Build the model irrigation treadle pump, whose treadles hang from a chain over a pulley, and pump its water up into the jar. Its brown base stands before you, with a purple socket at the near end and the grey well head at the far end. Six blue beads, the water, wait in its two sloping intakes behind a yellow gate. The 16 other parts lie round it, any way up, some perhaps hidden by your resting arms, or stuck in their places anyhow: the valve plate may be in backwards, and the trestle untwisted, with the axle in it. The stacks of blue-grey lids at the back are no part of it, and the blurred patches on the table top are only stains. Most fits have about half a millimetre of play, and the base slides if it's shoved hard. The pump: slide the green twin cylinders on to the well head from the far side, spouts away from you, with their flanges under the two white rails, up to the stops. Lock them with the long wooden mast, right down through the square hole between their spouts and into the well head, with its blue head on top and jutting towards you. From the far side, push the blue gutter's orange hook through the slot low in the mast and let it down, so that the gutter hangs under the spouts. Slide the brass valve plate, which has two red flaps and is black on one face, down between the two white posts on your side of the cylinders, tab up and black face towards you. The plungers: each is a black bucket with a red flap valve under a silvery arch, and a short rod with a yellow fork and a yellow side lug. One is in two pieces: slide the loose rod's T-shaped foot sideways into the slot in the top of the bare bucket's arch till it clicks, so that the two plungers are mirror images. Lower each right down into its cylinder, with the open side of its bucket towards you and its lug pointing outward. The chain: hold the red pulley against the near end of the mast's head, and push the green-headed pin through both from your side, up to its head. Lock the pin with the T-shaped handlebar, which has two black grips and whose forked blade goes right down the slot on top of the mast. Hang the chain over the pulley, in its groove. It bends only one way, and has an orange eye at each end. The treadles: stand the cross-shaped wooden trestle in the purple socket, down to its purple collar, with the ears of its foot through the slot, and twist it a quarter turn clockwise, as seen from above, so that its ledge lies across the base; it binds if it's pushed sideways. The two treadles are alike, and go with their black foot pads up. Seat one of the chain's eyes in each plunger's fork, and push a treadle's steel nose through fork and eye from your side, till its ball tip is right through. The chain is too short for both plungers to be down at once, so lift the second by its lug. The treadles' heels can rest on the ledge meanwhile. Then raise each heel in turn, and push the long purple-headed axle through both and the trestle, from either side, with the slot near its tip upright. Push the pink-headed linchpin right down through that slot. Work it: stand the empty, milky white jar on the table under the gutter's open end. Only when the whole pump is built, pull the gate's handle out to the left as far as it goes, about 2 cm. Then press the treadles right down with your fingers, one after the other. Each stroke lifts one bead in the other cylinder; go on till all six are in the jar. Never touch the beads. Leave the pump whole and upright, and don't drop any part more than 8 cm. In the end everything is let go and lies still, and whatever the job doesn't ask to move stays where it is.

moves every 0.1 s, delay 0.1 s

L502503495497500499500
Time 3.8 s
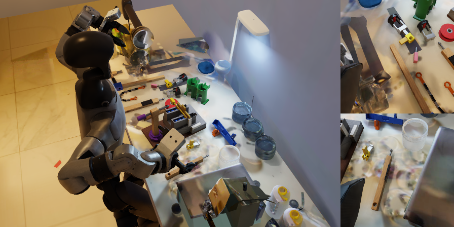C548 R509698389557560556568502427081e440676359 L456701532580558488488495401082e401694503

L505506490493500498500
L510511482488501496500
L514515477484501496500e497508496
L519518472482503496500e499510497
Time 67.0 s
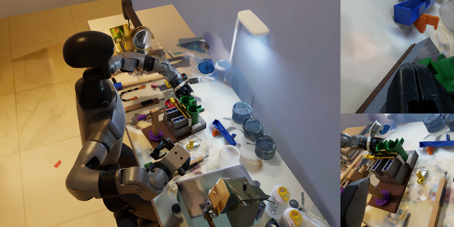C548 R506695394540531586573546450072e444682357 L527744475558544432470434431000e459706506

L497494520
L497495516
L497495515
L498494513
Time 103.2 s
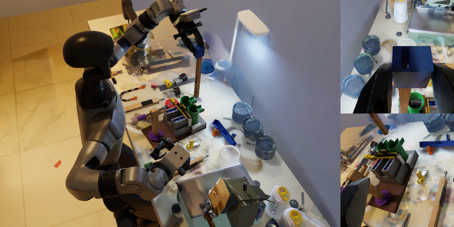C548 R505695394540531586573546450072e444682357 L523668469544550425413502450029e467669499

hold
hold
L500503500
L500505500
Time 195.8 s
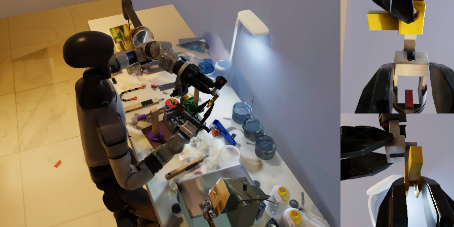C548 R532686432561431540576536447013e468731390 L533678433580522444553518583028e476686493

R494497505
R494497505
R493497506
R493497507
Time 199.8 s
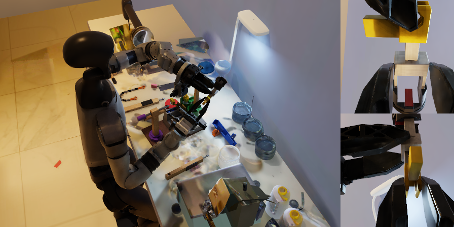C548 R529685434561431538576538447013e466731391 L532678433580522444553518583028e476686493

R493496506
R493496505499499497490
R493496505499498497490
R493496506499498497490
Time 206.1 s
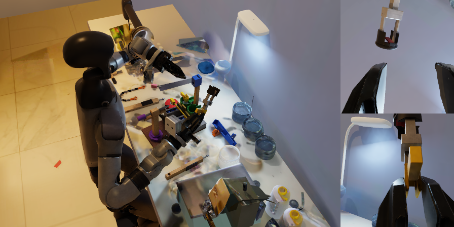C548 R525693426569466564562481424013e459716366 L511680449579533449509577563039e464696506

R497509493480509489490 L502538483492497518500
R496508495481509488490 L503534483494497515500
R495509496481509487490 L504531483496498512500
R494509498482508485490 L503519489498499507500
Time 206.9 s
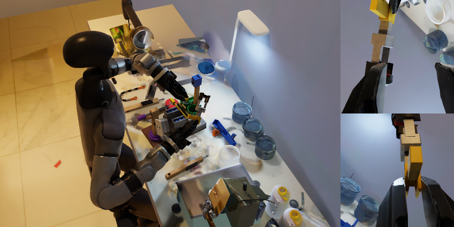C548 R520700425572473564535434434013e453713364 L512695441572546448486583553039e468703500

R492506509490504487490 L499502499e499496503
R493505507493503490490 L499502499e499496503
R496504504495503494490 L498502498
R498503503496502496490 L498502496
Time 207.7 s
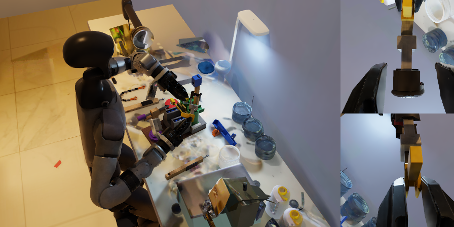C548 R516703430568470566519419444013e453716366 L512695441572546448486583553039e468702501

R499503502498502497490 L498501498
L498501498
L498501498
L499501498
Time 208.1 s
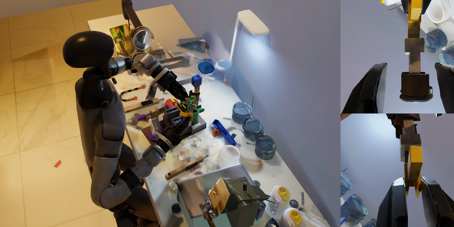C548 R515704431568469567516418446013e453716367 L512695441572546448486583553039e468702501

R501499498 L499501498
L499501498
L499501499
L499501499
L499501499
L499501499
L499501499
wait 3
L504505496499500500500
L508508493498499501500
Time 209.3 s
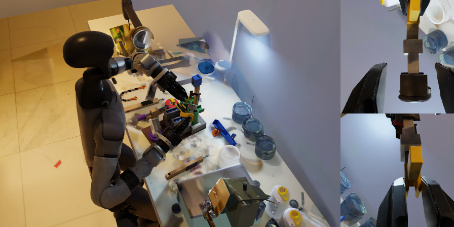C548 R516704431568469566515418445013e453716367 L512696441572546447486583554039e468702500

L509507494
L510505497
L509505497
L508504497
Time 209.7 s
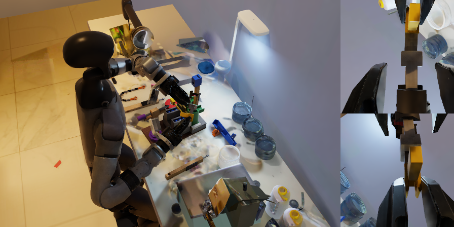C548 R516704431568469566515418445013e453716367 L514698438571546447485584552039e469704499

L506502498
L506501498
L506501497
L506501497
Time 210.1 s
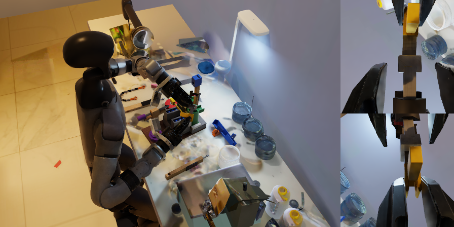C548 R516704431568469566515418445013e453716367 L516700437571546447484584552039e469704498

L506501497
L505500498
L504499499500499498461
L503498499500500498461
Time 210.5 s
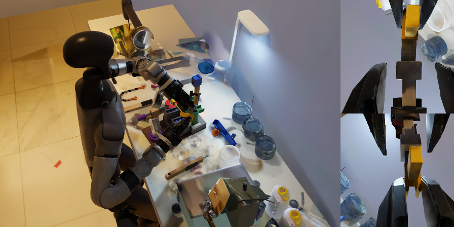C548 R516704431568469566515418445013e453716367 L517701436571546447484584552031e470704497

L502498500500500499477
L502499500500499499482
L501498501500499500482
L501498501500499500482
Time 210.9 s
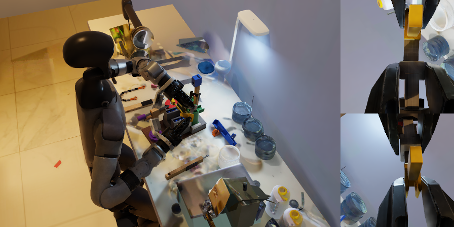C548 R516704431569469566516418446013e453716367 L518701436572545447485584552019e470704497

L501498501
L501498501
L501499501
L501498501
L501498501
L501499501
L501498501
L501498501
L501499501
L501499501
R500500500500500500518 L501498501
R500500500500500500518 L501499501
R500501500500500500513 L501498500
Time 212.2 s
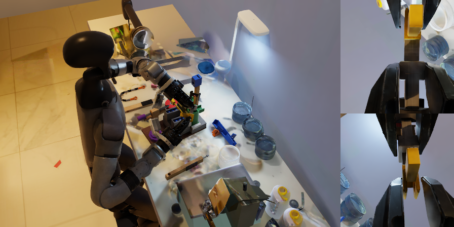C548 R516703431568468566515418445022e453716367 L518701436572546447485584552019e470704497

R501502500 L501498500
R501503500 L501498500
R502504500 L501498500
R501504500 L501498500
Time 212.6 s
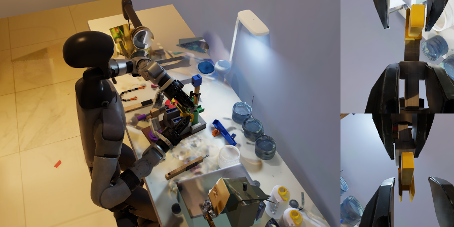C548 R515702431568467566514418444029e452716367 L518701436572546447485584552019e470704497

R496507495 L501498500
R492509490 L501498500
R490509489 L501498500
R495505493 L501498500
R496505495 L501498500
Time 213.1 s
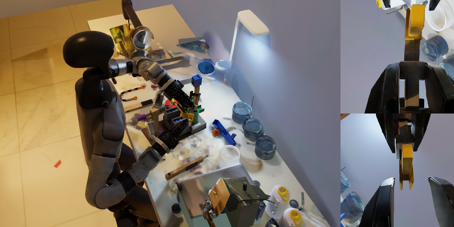C548 R512704428568467565515419444029e449714365 L518701436571546447485584552019e470704497

R496506494 L501498500
R495508494
R495507494
R495507494
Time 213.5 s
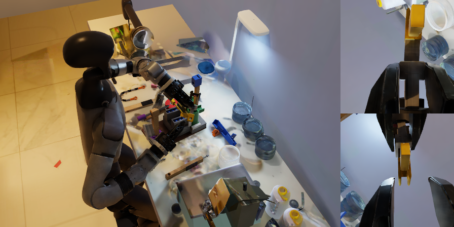C548 R510704426568466565514419443029e447712364 L518701436572546447484584552019e470704497

R496507494
R497506495
R499506497
R500505499
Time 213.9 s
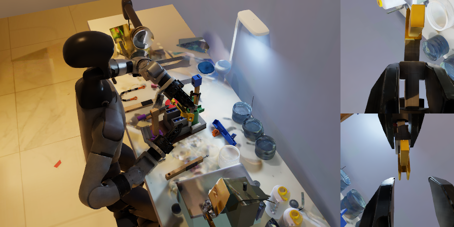C548 R509705425568466565514419443029e446711364 L518700436572546447485584552019e470704497

R501505499
R501505499
R501505499
R501505499
R501505499
R501505499
R501505499
R502504499
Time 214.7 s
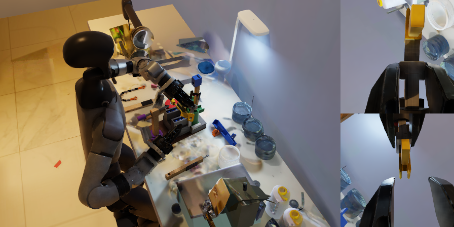C548 R509705424568467566514418444029e445710363 L518700436572546447485584552019e470704497

R501503500
R501502500
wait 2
L498498504499499496490
L496496508497499493490
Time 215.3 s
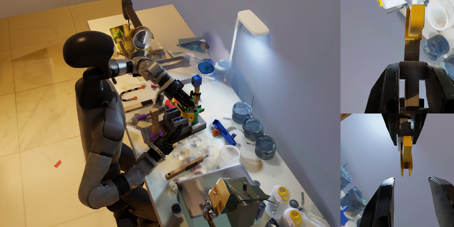C548 R509706424568467566514418445029e445710363 L518700436572545448485584552019e469705497

L492492514495498488490
L490489517495497484490
L488486519494497480490
L487483520493497478490
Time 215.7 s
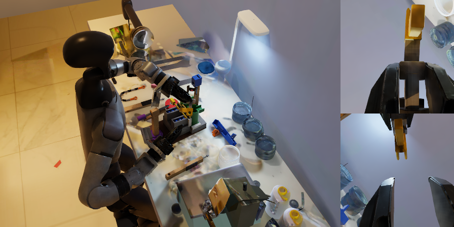C548 R509706424568468566515418445029e445710363 L516699442580532449494588547019e463709501

L486482521493497478490
L485481520494497477490
L485482520494497477490
L485482520494497477490e462515502
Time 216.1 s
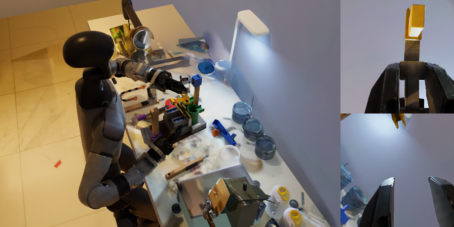C548 R509706424568468566515418445029e445710363 L512694451588506453514591539019e450714506

L485482520493497477490e463515499
L484481520494497477490
L484482520494497477490
L484483520494497478490
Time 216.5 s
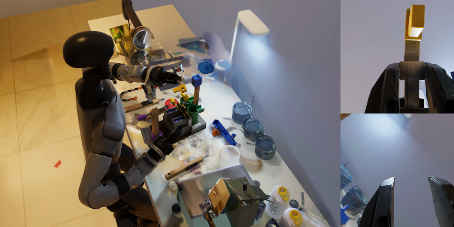C548 R509706424568468566515418445029e445710363 L508689460589479459536587533019e437718506

L485485522493496479490
L485486523494496479490
L485487523493496479490
L486487523493496479490e488511488
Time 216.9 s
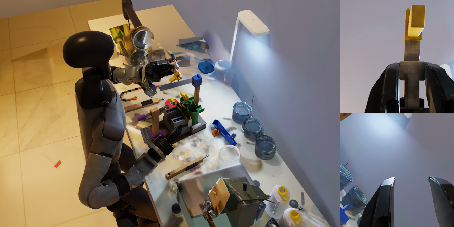C548 R509706424568468566515418445029e445710363 L503683468581453467557577529019e429720504

L486488523493496480490
L486489522493496480490
L485490522493497481490
L485490523493496481490
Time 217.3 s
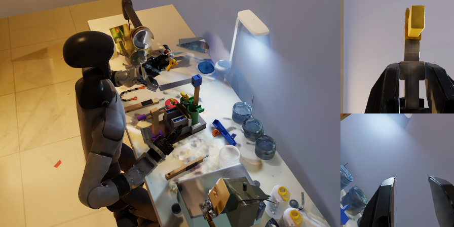C548 R509706424568468566515418445029e445710363 L498678477567430476574561528019e427724500

L486491523493496482490
L488492521492497483490
L491495516494499488490
L493496512495499491490
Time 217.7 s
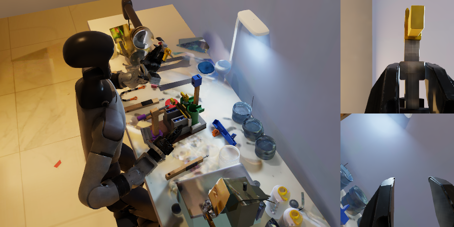C548 R509706424568468566515418445029e445710363 L494674485550414485585544529019e429727498

L494497510496499492490
L494497509496500493490
L495499508496500495490
L497499505497501497490
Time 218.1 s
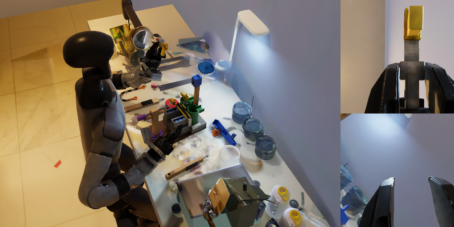C548 R509706424568468566515418445029e445710363 L491672488540409489589536530019e431728497

L498499504497501497490
L497499504497501497490
L497500505497501497490
L497500505497501496490
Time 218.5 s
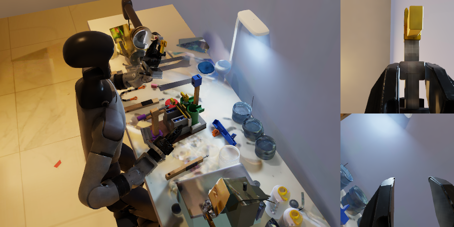C548 R509706424568468566515418445029e445710363 L490671490535407491590532530019e432728496

L498500504497501497490
hold
hold
hold
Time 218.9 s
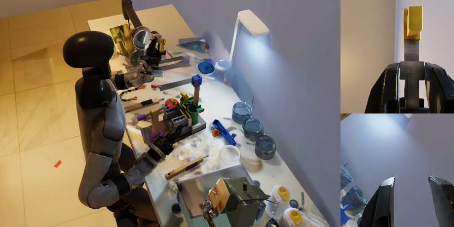C548 R509706424568468566515418445029e445710363 L490671492532405493591528531019e433728496

hold
L500501498
L499501498
hold
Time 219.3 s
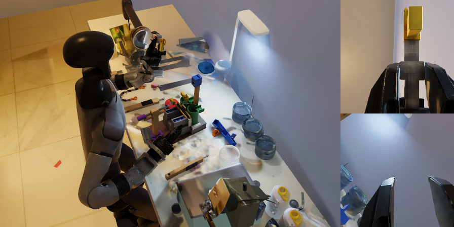C548 R509706424568468566515418445029e445710363 L490671492532405494591529530019e433728496

R501500500501500501500e500501500
R505499499502502502500e501503501
R512498496505504504500e504506503
R519496494508506505500e506510505
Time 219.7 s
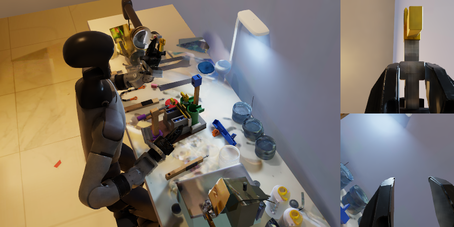C548 R510707424569469565515418444029e446711364 L490671492532405494591529529019e433728496

R524495494511506507500e509513507
R528498493514506510500e511516509
R531500494516506514500e514517511
R533501497518504516500e516518513
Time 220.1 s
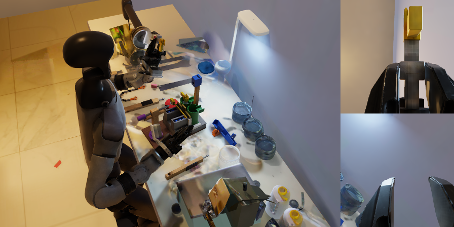C548 R519704422576466555517429432029e450716367 L490671492532406494591529529019e432728496

R533503502520501518500e519518515
R531504508522498520500e522518518
R528505516523493522500e524517520
R524503526523488523500e526515522
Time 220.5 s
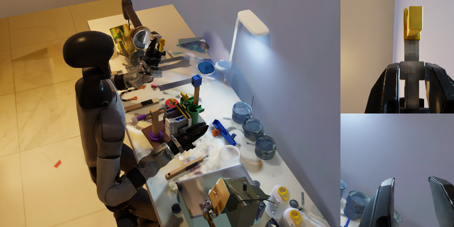C548 R530704424583470547530453417029e457722373 L490671492532406494591529529019e432728496

R518501537524483523500e528513524
R510496547523478523500e529511526
R501491555522473522500e529508528
R490485560521468520500e529505528
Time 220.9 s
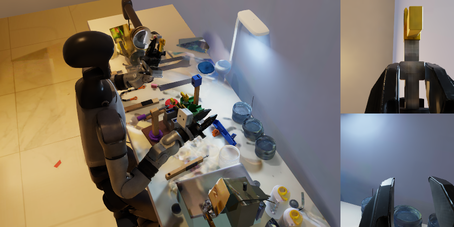C548 R536702438578477558557489418029e467727382 L490671492532406494591529529019e432728496

R479478562520464517500e528501528
R468472562518462514500e527499529
R458467558516460512500e525496529
R451464552514460509500e523494528
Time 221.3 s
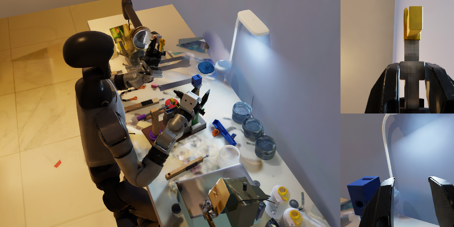C548 R528693460553473581585519450029e477728392 L490671492532406494591529529019e432728496

R446463543512461507500e521492527
R444464534510463505500e518491525
R445467525508465503500e516491522
R449472518507469501500e513491519
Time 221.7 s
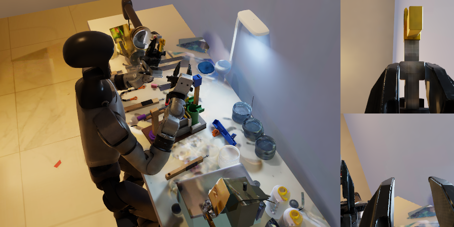C548 R509680475515463592595530496029e484725401 L490671492532406494591529529019e432728496

R457477512506474501500e510492516
R466482507504481500500e507494513
R478487504503487500500e505495509
R488492502502493500500e503497505
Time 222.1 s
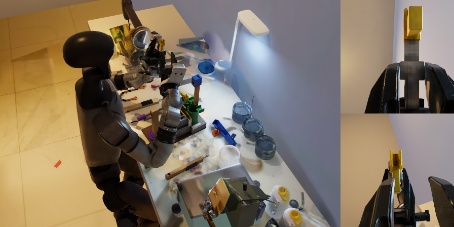C548 R496673478490458590592530524029e488723406 L490671492532406494591529529019e432728496

R495495501501497500500
R497496501
R497496501
R497496501
